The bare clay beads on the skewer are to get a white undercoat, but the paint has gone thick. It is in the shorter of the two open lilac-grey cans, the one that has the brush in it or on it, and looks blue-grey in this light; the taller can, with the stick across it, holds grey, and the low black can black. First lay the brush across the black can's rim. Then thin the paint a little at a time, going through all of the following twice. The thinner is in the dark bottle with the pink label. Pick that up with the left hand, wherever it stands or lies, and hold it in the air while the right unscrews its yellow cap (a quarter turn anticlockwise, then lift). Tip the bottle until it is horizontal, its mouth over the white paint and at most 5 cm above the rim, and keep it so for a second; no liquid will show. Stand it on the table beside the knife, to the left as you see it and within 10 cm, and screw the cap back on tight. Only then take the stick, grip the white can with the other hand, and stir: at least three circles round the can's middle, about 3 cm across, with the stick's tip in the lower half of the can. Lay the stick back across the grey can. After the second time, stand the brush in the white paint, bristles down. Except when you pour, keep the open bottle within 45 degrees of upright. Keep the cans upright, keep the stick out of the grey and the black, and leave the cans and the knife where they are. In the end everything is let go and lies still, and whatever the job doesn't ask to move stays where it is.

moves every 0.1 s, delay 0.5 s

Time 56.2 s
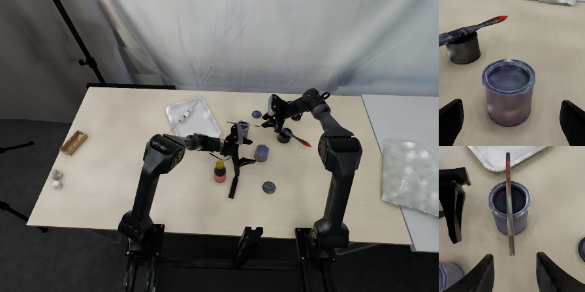C559 R548705405437577512518500598035 L537719376594534506506501400086

R487516500500498501500
R483522501
R482524502501499501500
R485522503
R488518503
R494512503
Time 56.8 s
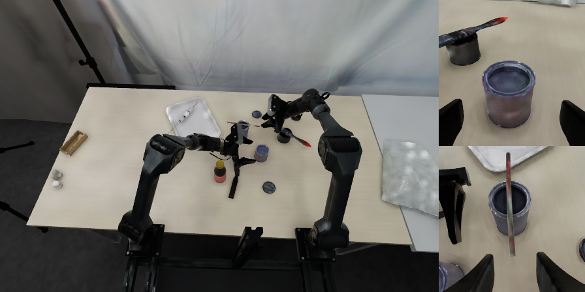C559 R546706405436576510517501599035 L537718376594533506506501400086

R498507502
R501504501
R502503501
R502503501
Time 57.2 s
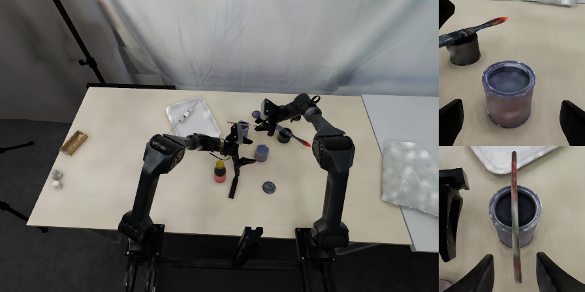C559 R540713405435575509515501599035 L537718376594533506506501400086

R501502501
R501501501500500500465
R501500501500500500465
R501500500500500500480
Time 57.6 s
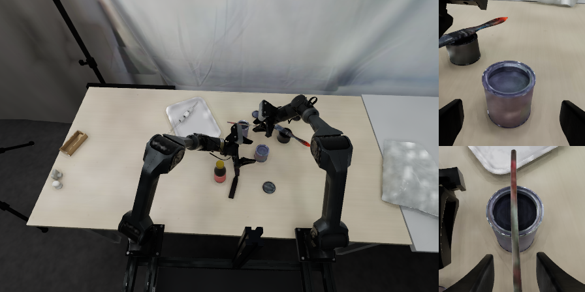C559 R539714405435575510515501599035 L537718376594533506506501400086

hold
hold
hold
R504489501502499497496 L501506502500499500500
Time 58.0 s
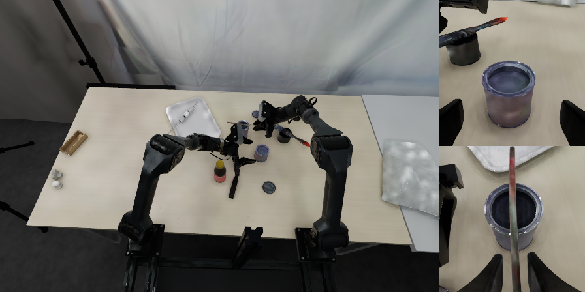C559 R539714405435576510516500599006 L537718376594533506506501400086

R508479501503498494496 L502512503499498499500
R514469502507497488496 L506515503
R519462501510495483496 L509515503
R521462500512494480496 L513510502
R520464498513493478496 L517507500
R519468497513493478496 L517506499
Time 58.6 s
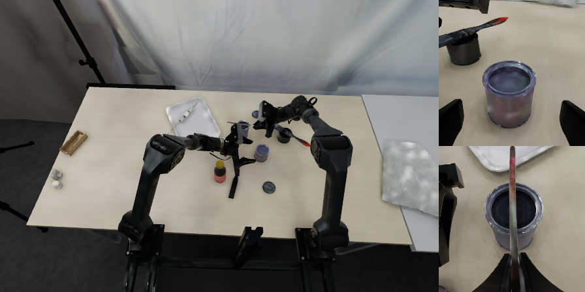C559 R540714406437577510515499599006 L537719377594533507507500400086

R518470497513493478496 L516508499
R517472497513493478496 L515508500
R517472497513493477496 L514508500
R515473495513493477496 L513507500
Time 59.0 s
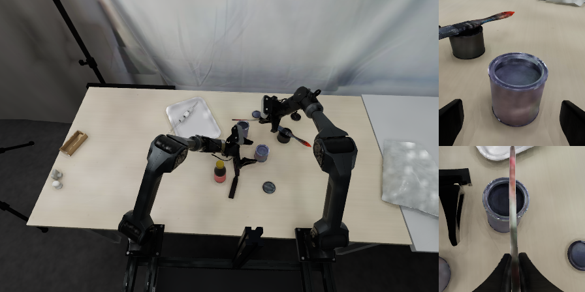C559 R547703406452586517507485599006 L539723378594532508509499400086

R515475494513493477496 L513507499
R513477493512493478496 L512507499
R512478495513493478496 L511507499
R511478494513492478496 L508506499
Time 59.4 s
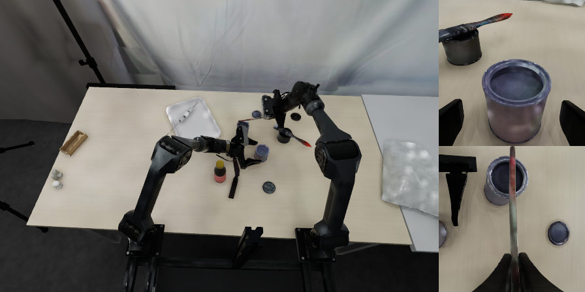C559 R552695405472593524493473596006 L544724379595532508508501400086

R510478493513491478496 L505505499
R508479492513491478496 L503504499
R506479491513491478496 L502504499
R503481489512490478496 L502504499
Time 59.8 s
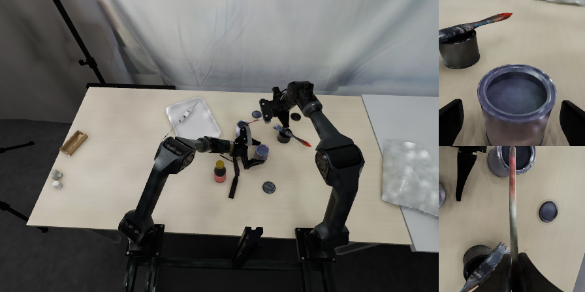C559 R555689402492594533476466591006 L547725379595532508508501400086

R501481487512489478496 L502503499
R498483485511489479496 L501502499500499501460
R496484483510488479496 L500500500500500500460
R493487481509488479496 L500500500500500500460
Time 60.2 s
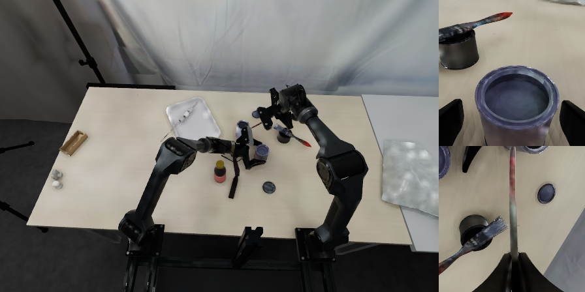C559 R558685399510590543457465584006 L548726379594532508508500400086

R491489479507487479496 L499500500500500500460
R494491485506491486496 L499500500500500500460
R496493486504493488496 L499500499500500500460
R497495486503495490496
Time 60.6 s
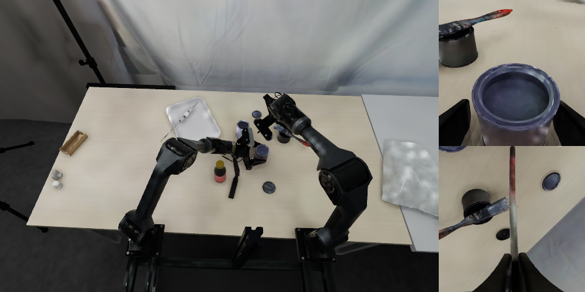C559 R557681393524582552439472574006 L549727379594533508509500400057

R496496486502495490496
R497497488502496492496
R499495492502498495496
R500495494502499496496
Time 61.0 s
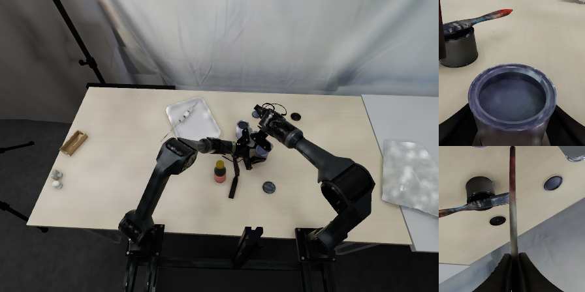C559 R553681388531575559425480563006 L549727379594533508509500400057

R500495494502498496496
R500496493502498495496
R500497492502498495496
R500497493502498495496
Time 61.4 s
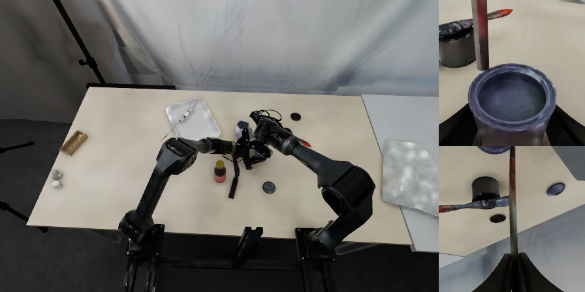C559 R551682383533572560420488559006 L549727379594533508509500400057

R501495495502499497496
R501494498502500498496
R502493499
R503493500
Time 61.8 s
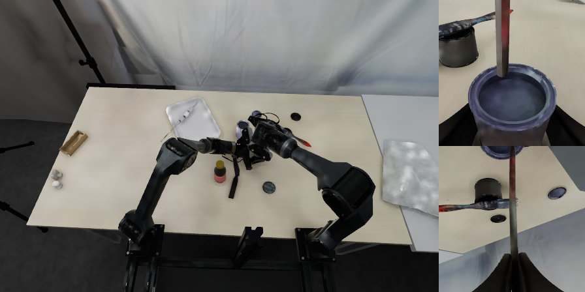C559 R550683381534572561418491557006 L549727379594533508509500400057

R502493500
R502493500
R502494500
R501496500
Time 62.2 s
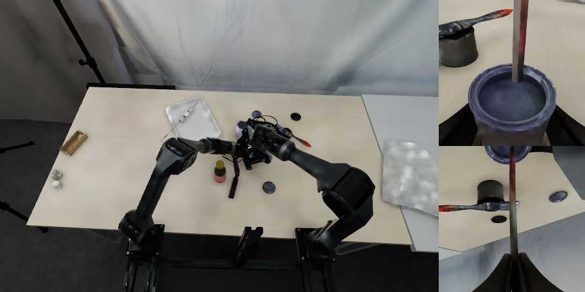C559 R550683380535571561417493556006 L549727378594533508509500400057

R501498500
hold
hold
hold
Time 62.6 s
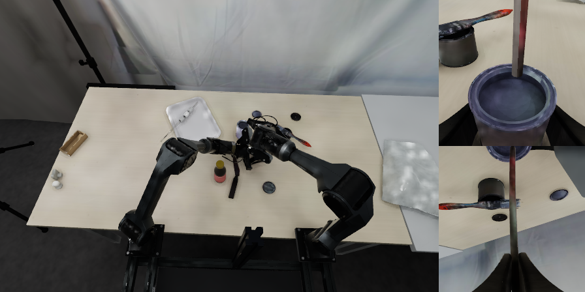C559 R550682380536570562417493556006 L549727378594533508509500400057

hold
R500507501
R500514501500500499496
R499521501
R497527502
R495532503
R495534503
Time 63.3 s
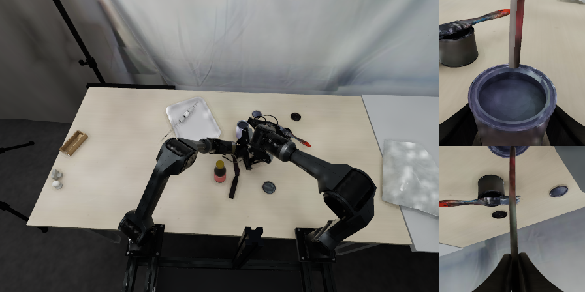C559 R550682380536570562418493556006 L549727378594533508509500400057

R497529504501499499496
R499523506503499497496
R497517508506499499496
R495513509507499502496
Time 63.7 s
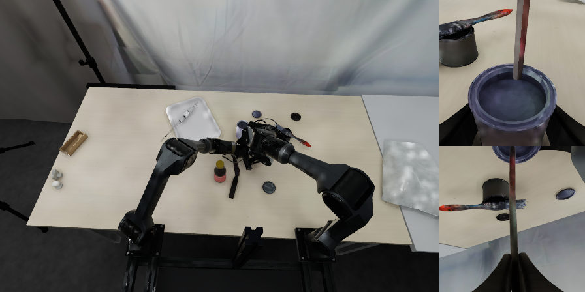C559 R552688379538569562418494557006 L549727378594533508509500400057

R491511506504499506496
R488509502499498508496
R489509497494498508496
R491508493491498507496
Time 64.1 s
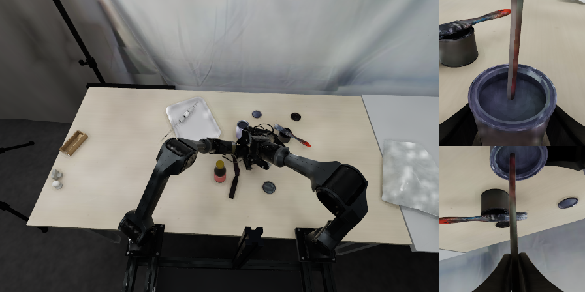C559 R552694381539566564418493557006 L549727378594533508509500400057

R496505492489499504496
R498501493489499501496
R502499495491499497496
R507499495493500493496
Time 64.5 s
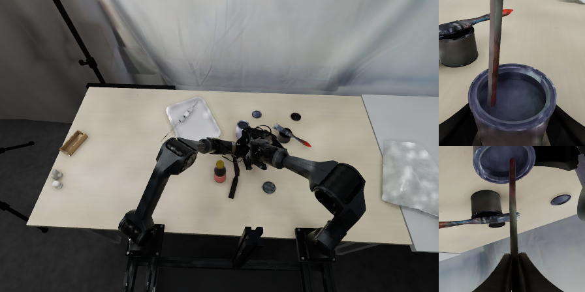C559 R550697381535566566418487556006 L549727378594533508509500400057

R510498499497500491496
R510499502500500490496
R507500506504500491496
R505501509507500492496
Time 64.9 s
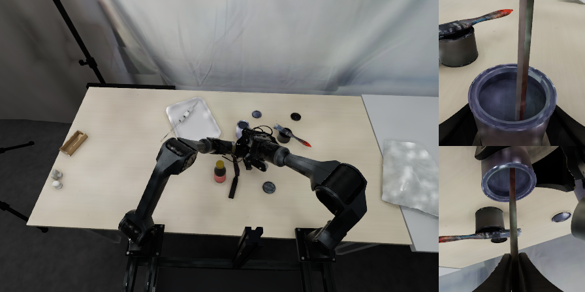C559 R549698379533574559418491556006 L549726378594533508509500400057

R502503509509500497496
R500504509509500500496
R495505508508500504496
R489506507506499508496
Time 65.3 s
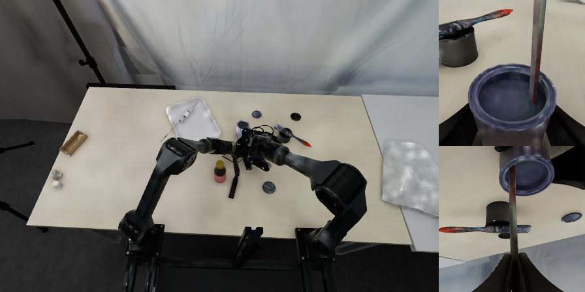C559 R552696379539571559417499556006 L549726378594533508509500400057

R487508503501499510496
R487509500497498511496
R490508496493498509496
R492506493491499508496
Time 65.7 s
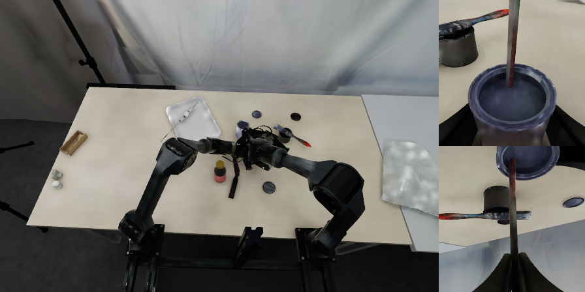C559 R553695381541563566418495557006 L549726378594533508509500400057

R496503492490499504496
R498501492489499501496
R502499494491499496496
R507498496493500493496
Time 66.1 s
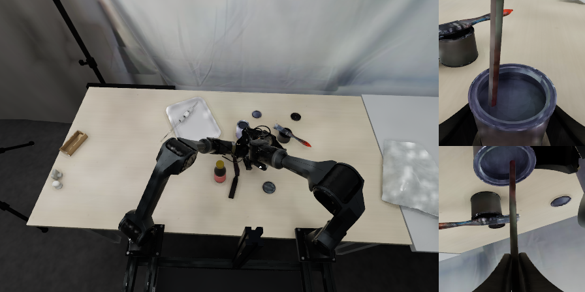C559 R549697381534566566418487556006 L549726378594533508509500400057

R510498499497500491496
R510499502500500490496
R507500506504500491496
R505502509507500492496
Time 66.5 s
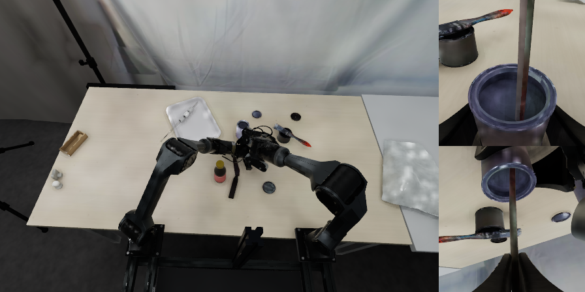C559 R549698379533574559417492556006 L549726378594533508509500400057

R502504509509500497496
R500505509509501500496
R495505508507500505496
R490506507505499508496
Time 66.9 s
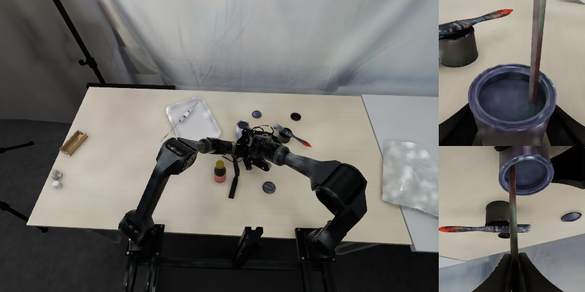C559 R552696379539570559417499556006 L549726378594533508509500400057

R487508503501498510496
R487508500498498511496
R490506496494499509496
R493505493491499508496
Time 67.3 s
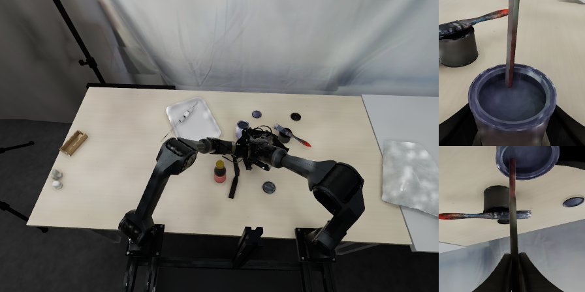C559 R553695381541563566418495557006 L549726378594533508509500400057

R497503492489499503496
R498501493489499501496
R502500494491499497496
R508499495493500493496
